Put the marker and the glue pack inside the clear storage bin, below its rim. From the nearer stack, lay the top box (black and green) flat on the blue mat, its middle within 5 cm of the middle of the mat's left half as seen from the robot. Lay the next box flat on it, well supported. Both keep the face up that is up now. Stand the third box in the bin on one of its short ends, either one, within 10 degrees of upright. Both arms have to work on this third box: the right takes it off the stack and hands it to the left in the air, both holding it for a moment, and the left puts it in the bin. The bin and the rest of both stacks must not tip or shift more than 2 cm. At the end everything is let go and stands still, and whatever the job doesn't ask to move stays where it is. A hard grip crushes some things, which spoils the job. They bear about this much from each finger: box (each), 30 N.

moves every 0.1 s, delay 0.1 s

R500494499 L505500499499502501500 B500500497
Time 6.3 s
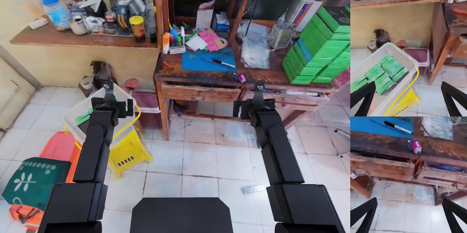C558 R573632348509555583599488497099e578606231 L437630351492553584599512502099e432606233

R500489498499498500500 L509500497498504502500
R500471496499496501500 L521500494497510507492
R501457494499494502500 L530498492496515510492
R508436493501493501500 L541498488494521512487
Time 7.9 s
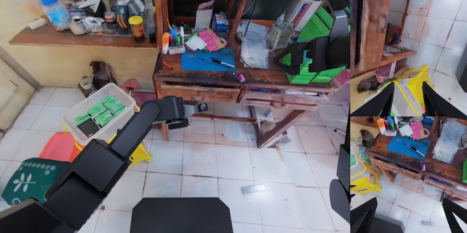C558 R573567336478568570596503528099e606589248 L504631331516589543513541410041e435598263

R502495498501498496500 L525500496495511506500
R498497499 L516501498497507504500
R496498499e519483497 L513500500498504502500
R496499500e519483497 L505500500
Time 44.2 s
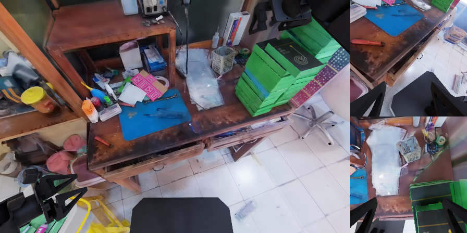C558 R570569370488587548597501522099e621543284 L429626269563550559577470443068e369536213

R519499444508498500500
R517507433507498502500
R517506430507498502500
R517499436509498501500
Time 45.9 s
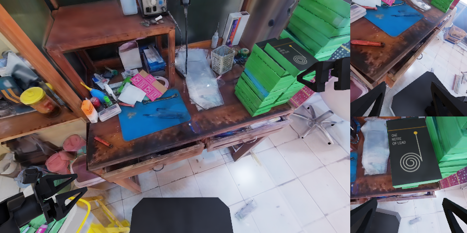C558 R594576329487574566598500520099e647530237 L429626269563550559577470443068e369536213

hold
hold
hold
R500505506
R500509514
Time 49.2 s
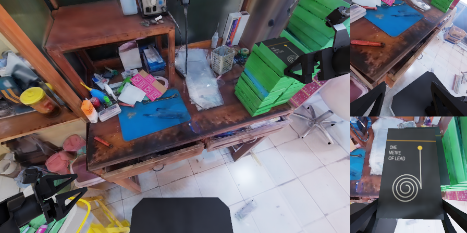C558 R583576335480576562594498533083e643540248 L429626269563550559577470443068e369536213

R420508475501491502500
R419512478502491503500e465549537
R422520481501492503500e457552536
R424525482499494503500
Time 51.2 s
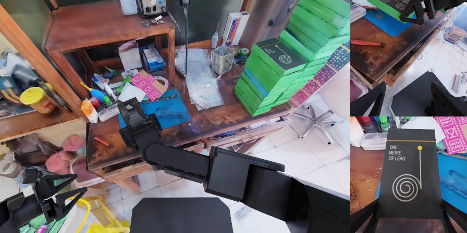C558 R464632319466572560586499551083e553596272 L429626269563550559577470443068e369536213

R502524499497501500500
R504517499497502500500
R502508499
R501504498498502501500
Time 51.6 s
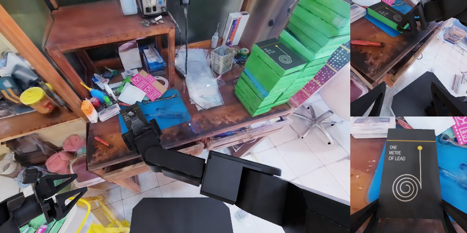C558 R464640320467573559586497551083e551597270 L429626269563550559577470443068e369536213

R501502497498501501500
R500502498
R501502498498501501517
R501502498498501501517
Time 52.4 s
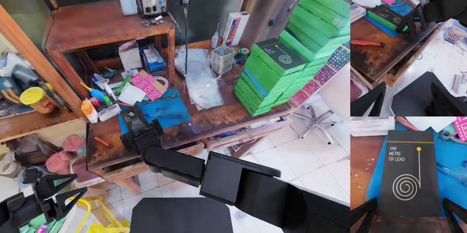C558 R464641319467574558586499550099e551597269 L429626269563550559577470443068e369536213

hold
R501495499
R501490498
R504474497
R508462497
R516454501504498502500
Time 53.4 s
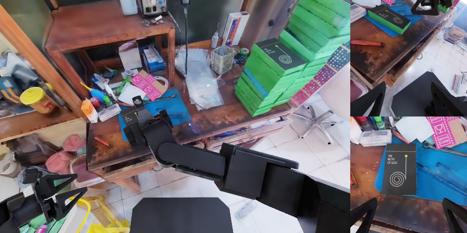C558 R476622317467576555586501550099e563594274 L429626269563550559577470443068e369536213

R562457522504500501500
R562456521503500501500
R563454521504501500500e557477500
R563454521504501500500e555475496
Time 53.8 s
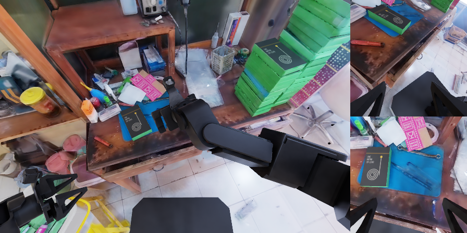C558 R499609324467576555586501551099e585586277 L429626269563550559577470443068e369536213

R563457520503501501500
R566458522504502499500
R568458524504504499500
R567462522504504499500
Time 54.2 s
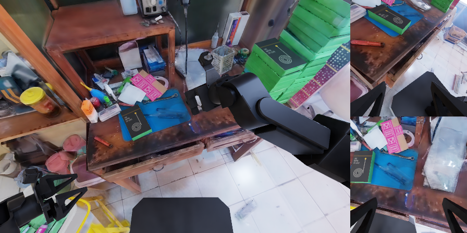C558 R522595330466576555587502550099e606577274 L429626269563550559577470443068e369536213

R569465523504505499500
R570468523504507499500
R572468525504508498500
R568474523503508498500
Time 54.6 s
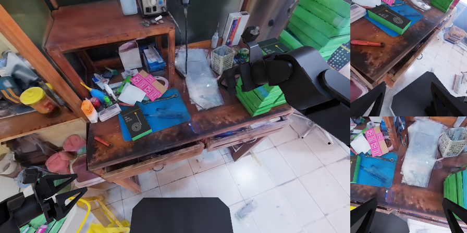C558 R545584337467575557589503546099e623565267 L429626269563550559577470443068e369536213

R568478525503510497500e525477479
R560485521501509497500e518483482
R553489518500509499500
R545495513500508498500
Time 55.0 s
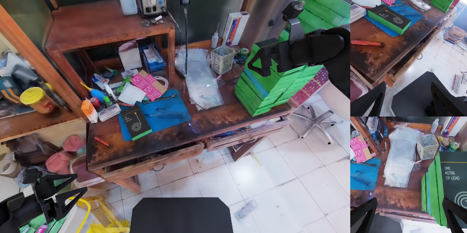C558 R566576345473573562592501539099e632557261 L429626269563550559577470443068e369536213

R540496511500507498500
R527498507500504498500
R522499506500504498500
R515499503500503498500
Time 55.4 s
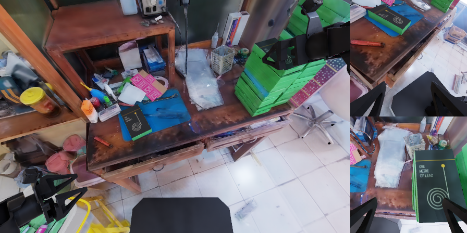C558 R575575348476574563594501534099e634554258 L429626269563550559577470443068e369536213

R512498502
R511498502
R511498502
R511498502
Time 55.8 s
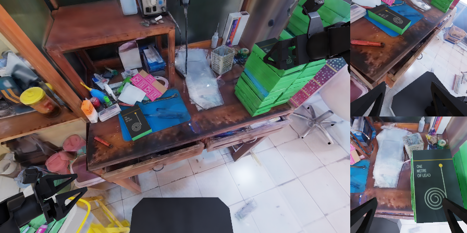C558 R577575349477574563594501533099e635554258 L429626269563550559577470443068e369536213

R508498501
R503498501
R501499501
hold
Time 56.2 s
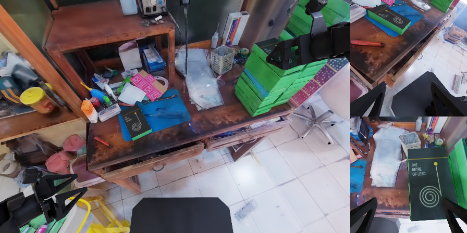C558 R579575349479574564595500532099e635553257 L429626269563550559577470443068e369536213

hold
R499500505
R497500509498501500500
R491500522496501499500
R482500533496501499500
R472503546494501500500
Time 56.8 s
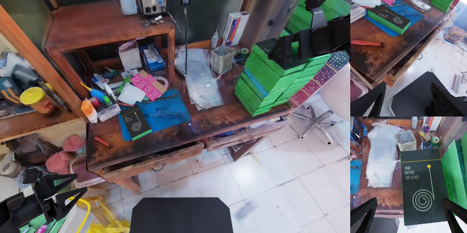C558 R580575354482577561596499529099e633552262 L429626269563550559577470443068e369536213

R471506553491502499500
R474504555491503498500
R477504551492503498500
R482506542493503498500
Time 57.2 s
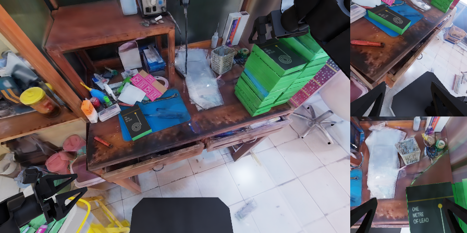C558 R570575373485583553596500526099e619552282 L429626269563550559577470443068e369536213

R484508535493503498500
R487514525495501498500
R489519518497501498500e482492517
R492525508497500499500e490497508
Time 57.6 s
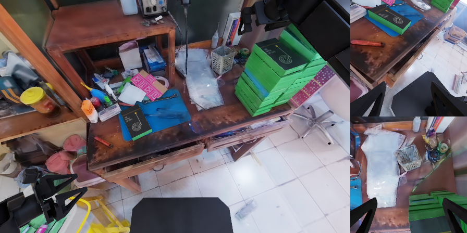C558 R566578385489587548597500523099e609548293 L429626269563550559577470443068e369536213

R492525501
R491517500
R489514498
R489512493
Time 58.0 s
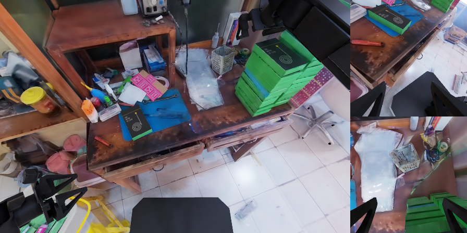C558 R568583387490587548598499522099e607547294 L429626269563550559577470443068e369536213

R490509488
R493504481
R495500476
R502498474
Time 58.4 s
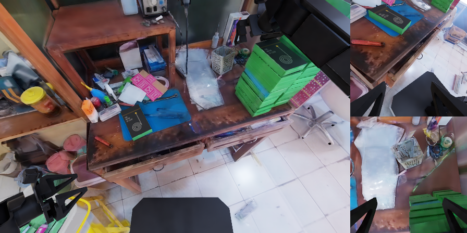C558 R567586383490588546598500522099e609550292 L429626269563550559577470443068e369536213

R502498473
R499497475
R498498476e516497486
R497498482e513494491
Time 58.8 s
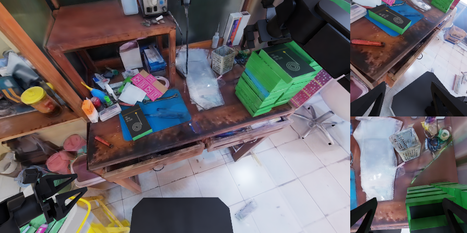C558 R570585375490588546598500522099e615551286 L429626269563550559577470443068e369536213

R498500487500498498500
R492497495
R489493499
R488485505
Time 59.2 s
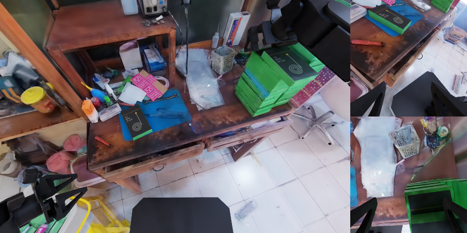C558 R572584371490588546598500521099e619549284 L429626269563550559577470443068e369536213

R487477510
R489474507503498501500e500481509
R489481500503497501500e503484504
R498494482502497499500
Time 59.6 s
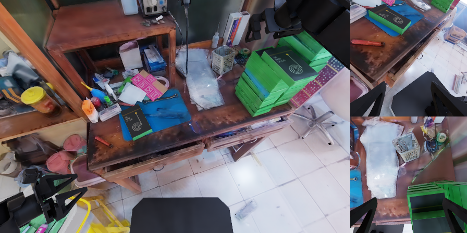C558 R570577374489588547598501522099e619545285 L429626269563550559577470443068e369536213

R506496471504498500500
R509500454505497501500
R508504443506496502500
R508501437508495502500
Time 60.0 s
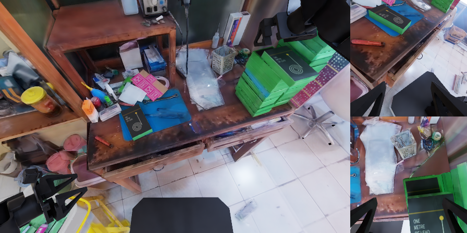C558 R576575363489584553598500521099e627544276 L429626269563550559577470443068e369536213

R509499435508496502500
R510501439507496502500
R511503445506496501500
R515508458504498501500
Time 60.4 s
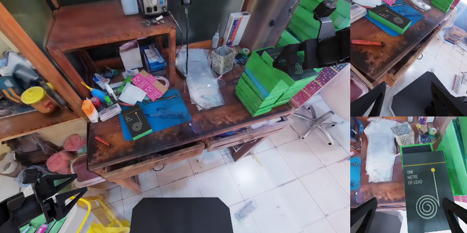C558 R584576341486577562598500522099e640541254 L429626269563550559577470443068e369536213

R517511467502499501500
R516512477501500500500
R513511482
R505507489500499501500
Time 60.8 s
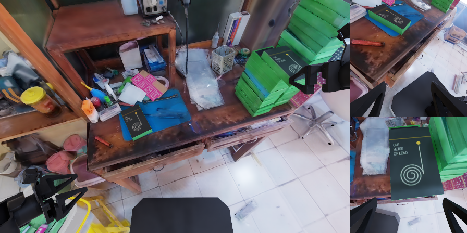C558 R593580331487574566598499521099e646533240 L429626269563550559577470443068e369536213

R503505492
R498503495
R498502496
R497501497
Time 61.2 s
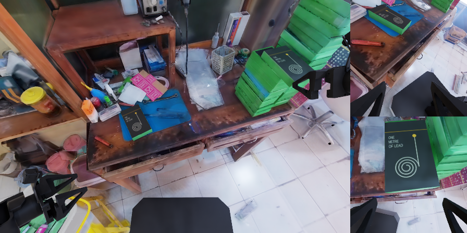C558 R595582329487574566598499521099e647531238 L429626269563550559577470443068e369536213

R497501497
R496502497
R496502497
R496501498
R496500498
R497500499
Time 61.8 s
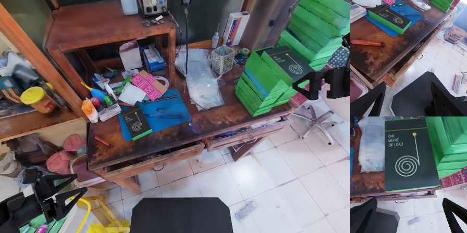C558 R595582328486574566598499521099e647531238 L429626269563550559577470443068e369536213

R498500499
hold
hold
R498505503501503500500
R497509506501506500500
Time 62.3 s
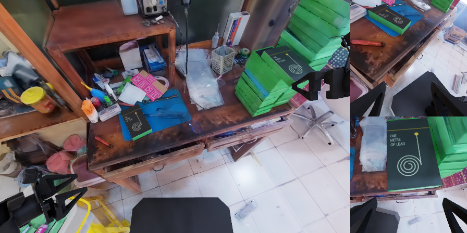C558 R595582328487574566598499520099e647531238 L429626269563550559577470443068e369536213

R497512510
R497515513
R506510517
R509508519
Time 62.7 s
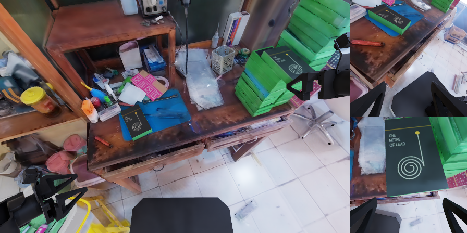C558 R594586331487574566598500518099e646535240 L429626269563550559577470443068e369536213

R500502520500496500500
R496502519500491500500
R500502518501492499500
R500503517500493499500
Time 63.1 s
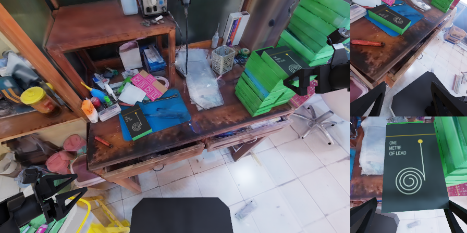C558 R593586336481574565596500527099e645537242 L429626269563550559577470443068e369536213

R501503512500497499495
R503502509501501499495
R502502504500500499492
R501503504500500500492
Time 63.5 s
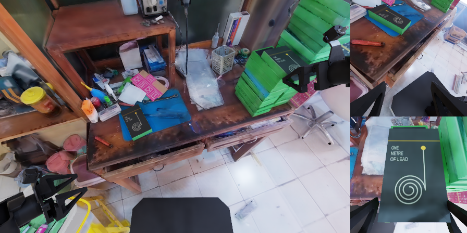C558 R592586338478574564595500532093e645538244 L429626269563550559577470443068e369536213

R502502504500501500492
R502503504500501499492
R500501504500500500493
R500501502500500500495
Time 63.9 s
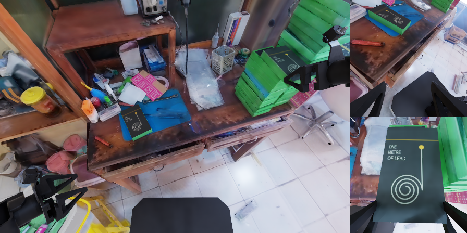C558 R593586339479574564595500532083e645538244 L429626269563550559577470443068e369536213

R501501501500501500495
R500501500500500500496
R500501500500500500506
hold
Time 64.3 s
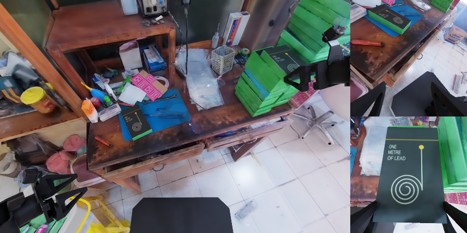C558 R593586339479574564595500532082e644538245 L429626269563550559577470443068e369536213

R498496498
R496491495
R487484490
R478478485501497500500
R462480482502494501500
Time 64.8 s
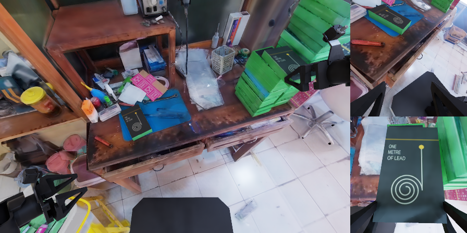C558 R591585338481576563596500530082e644538245 L429626269563550559577470443068e369536213

R455485481502494500500
R441492478502492500500
R424497475502490502500
R419503476501490503500
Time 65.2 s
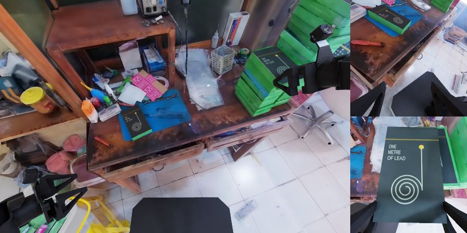C558 R577583331481576563595497532082e641543249 L429626269563550559577470443068e369536213

R419508479501490503500e466550536
R422513484501492503500e458552537
R423518485500493504500
R427523486499493502500
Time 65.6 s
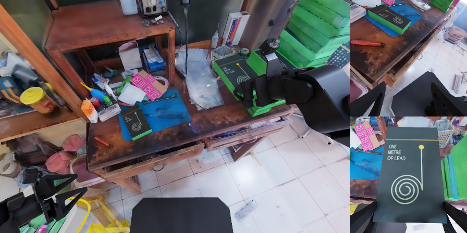C558 R548587326475574562592498540082e627561263 L429626269563550559577470443068e369536213

R431524490499495501500
R434525495500496501500
R435527496499496501500e442534518
R437529496499497500500e442532512
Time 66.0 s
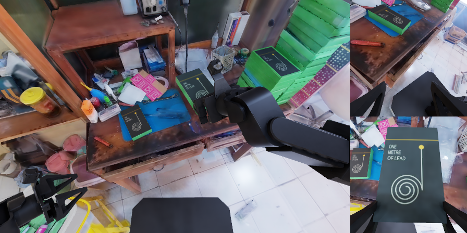C558 R520596322469574560589499546082e605576275 L429626269563550559577470443068e369536213

R437531495498498500500
R437536491497497499500
R438533494
R440533495499498499500
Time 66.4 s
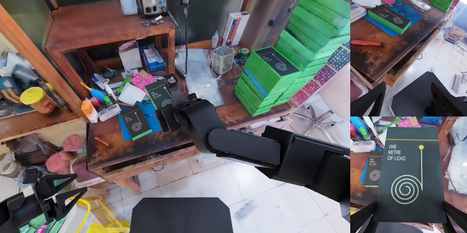C558 R494606320466573559587499550082e582586279 L429626269563550559577470443068e369536213

R441535494498498499500
R453538495497499499500e454517486
R462540496e461515483
R477542499497502499500
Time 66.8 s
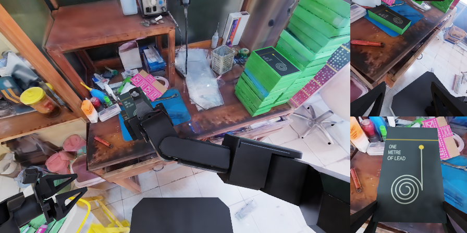C558 R471618319464573558584499554082e561591278 L429626269563550559577470443068e369536213

R486540503498502498500
R495535503498502499500
R498532500497502499500
R502523499497502500500
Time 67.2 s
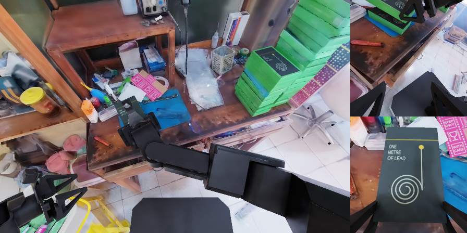C558 R464631320465573559584498554082e553594274 L429626269563550559577470443068e369536213

R502515498497502501500
R502506499
R501504498
R500501498
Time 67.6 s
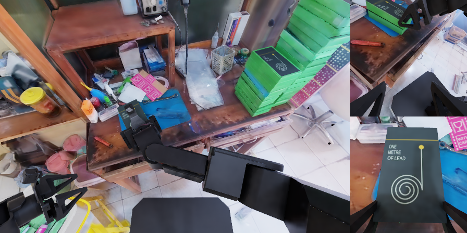C558 R464635320466574558585498553082e552595272 L429626269563550559577470443068e369536213

R500501498
R500501498498501501518
R500502498498501501518
R499501498499500501512
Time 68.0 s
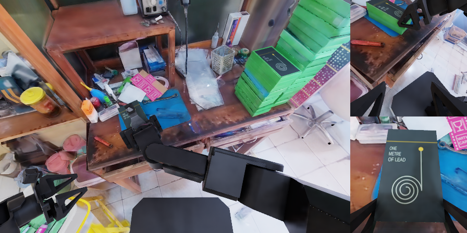C558 R464635320466574558585498553093e552595272 L429626269563550559577470443068e369536213

R500502498
hold
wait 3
R502494499
R503489498
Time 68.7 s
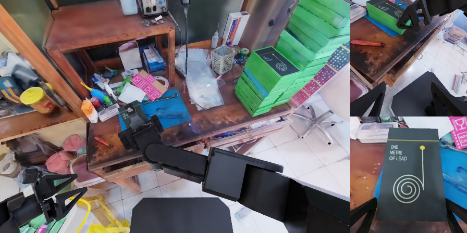C558 R464636319466575557585499553099e552596272 L429626269563550559577470443068e369536213

R507472498
R509458498
R521454503504498501500
R531454510505499501500
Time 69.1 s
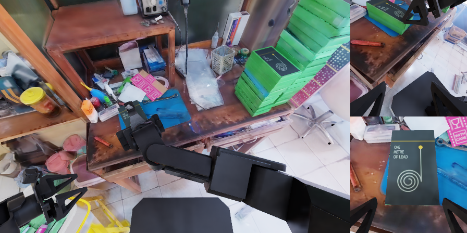C558 R467628316466577554585502552099e556595273 L429626269563550559577470443068e369536213

R548459515505499500500
R557463517504499500500
R567462522504500501500
R568460522503500501500
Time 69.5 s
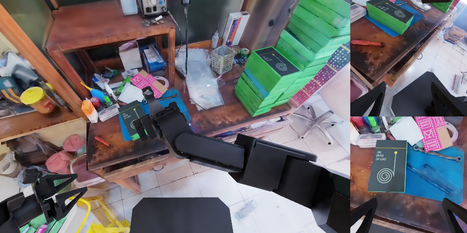C558 R485615320466576555585500553099e573590277 L429626269563550559577470443068e369536213

R568459521503501501500e562479496
R566458521504501501500e560477491
R567462519503502501500
R570465520503502499500
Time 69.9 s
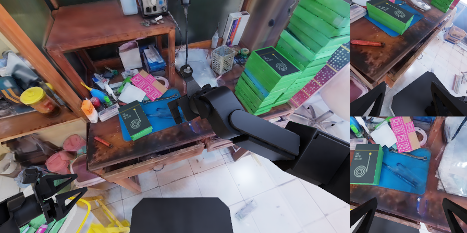C558 R510604327465576554585502553099e596582275 L429626269563550559577470443068e369536213

R572464524504504499500
R572464524505505499500
R571468522504506499500
R573471523504507499500e539472474
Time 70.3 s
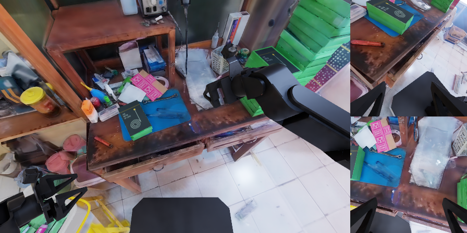C558 R537594334467576556587502549099e617570269 L429626269563550559577470443068e369536213

R570474524503508499500e532476475
R569481523502511499500
R563493518500510497500
R556494515499509498500
